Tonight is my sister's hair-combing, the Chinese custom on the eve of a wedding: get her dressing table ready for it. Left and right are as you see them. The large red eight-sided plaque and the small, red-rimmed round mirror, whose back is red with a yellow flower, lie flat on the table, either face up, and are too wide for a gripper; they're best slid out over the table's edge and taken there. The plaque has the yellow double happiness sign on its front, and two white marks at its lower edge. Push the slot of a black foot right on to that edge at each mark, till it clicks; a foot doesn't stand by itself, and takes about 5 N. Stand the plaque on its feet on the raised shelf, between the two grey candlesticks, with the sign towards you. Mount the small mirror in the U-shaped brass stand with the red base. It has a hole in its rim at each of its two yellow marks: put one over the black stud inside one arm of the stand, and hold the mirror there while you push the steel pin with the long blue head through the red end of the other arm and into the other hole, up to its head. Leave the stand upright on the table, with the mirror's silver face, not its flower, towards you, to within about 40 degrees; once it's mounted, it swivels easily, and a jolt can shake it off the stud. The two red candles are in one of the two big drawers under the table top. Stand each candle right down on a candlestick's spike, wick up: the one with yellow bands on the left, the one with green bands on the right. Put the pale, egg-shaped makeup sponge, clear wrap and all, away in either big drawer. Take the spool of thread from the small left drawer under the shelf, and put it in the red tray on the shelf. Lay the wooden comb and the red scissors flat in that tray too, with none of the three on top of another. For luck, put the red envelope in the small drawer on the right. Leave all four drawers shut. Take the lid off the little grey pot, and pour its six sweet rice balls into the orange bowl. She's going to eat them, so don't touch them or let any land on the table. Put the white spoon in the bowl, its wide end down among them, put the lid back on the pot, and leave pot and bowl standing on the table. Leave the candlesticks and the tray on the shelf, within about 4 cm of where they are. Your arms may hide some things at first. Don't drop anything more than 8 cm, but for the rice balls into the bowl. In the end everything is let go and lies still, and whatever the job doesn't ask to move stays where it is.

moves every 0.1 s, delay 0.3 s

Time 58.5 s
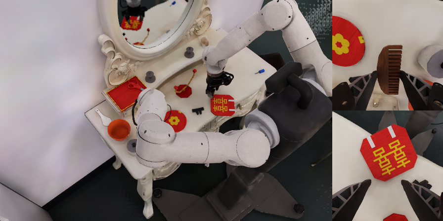C558 R561792457512599493450500413064e602665456 L479788409489599510432500426044e494681337

L481487514
L488496511
L488496511500501501490
L488495511
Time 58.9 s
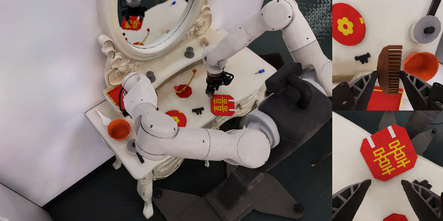C558 R561792457512599493450500413063e602665456 L467775417491599512427501431044e495677341

L488495511501502500490e503495515
L488495511e503494516
L489496507
L490498508500501501490
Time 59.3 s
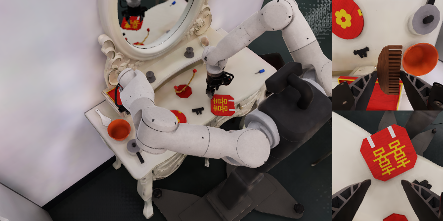C558 R561792457512599493450500413063e602665456 L463774421491599512426501433044e495677345

L490500509
L489499512
L488499512500501501490e504499519
L488499512e505498520
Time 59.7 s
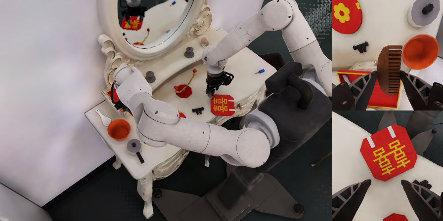C558 R561792457512599493450500413063e602665456 L459773424491599513425501434044e496676351

L487499510
L488500510500501501490
L491500510
L492499510
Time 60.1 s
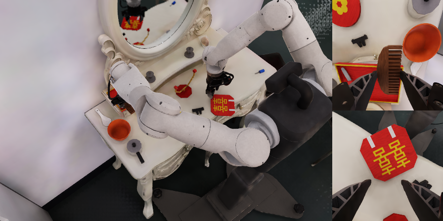C558 R561792457512599493450500413063e602665456 L455772429490599513424501435044e497677357

L492499509e506500517
L493500509500501501490e507498518
L492499507
L492499506
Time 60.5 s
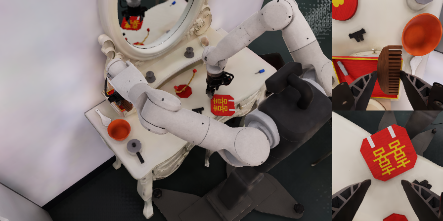C558 R561792457512599493450500413063e602665456 L451773433490599513424501435044e498679362

L494501505
L495500507
L496500506e507499514
L497499506500501500490e508497514
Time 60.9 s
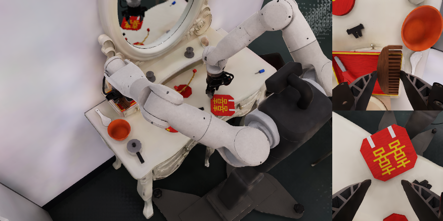C558 R561792457512599493450500413064e602665456 L449773435489599513423500436044e499680367

L495498504
L495499504
L496501504
L497500505501501501490
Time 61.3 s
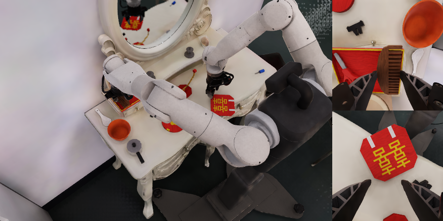C558 R561792457512599493450500413063e602665456 L447773437490599513423500436044e501680372

L497500505e506499511
L498500505e508500513
L495498504
L495499504
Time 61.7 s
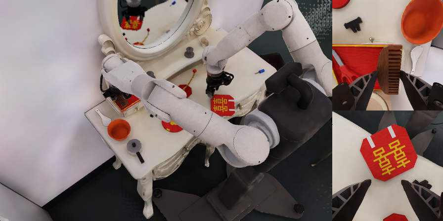C558 R561792457512599493450500413063e602665456 L446773438490599513423500437044e502682374

L497500504
L498500504
L500500503e504500507
Le504499506
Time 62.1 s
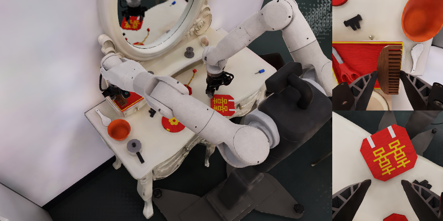C558 R561792457512599493450500413063e602665456 L444773440489599513422500437044e503683377

L499498501
L500498501
L500499501
hold
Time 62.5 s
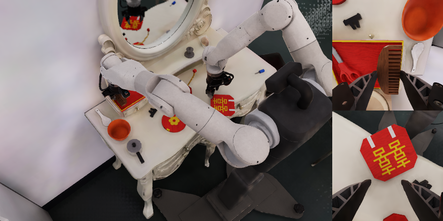C558 R561792457512599493450500413063e602665456 L444773440489599513422500437044e504683379

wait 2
L500503501
L499505501
L500507501
L500506501
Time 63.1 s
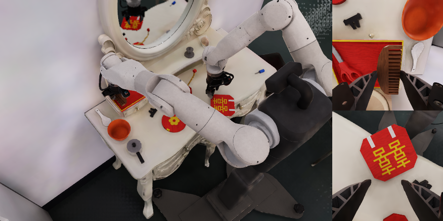C558 R561792457512599493450500413063e602665456 L444773440489598514422500437044e504683379

L500505501
L500504501e505502508
L500503502e506501509
L499503500
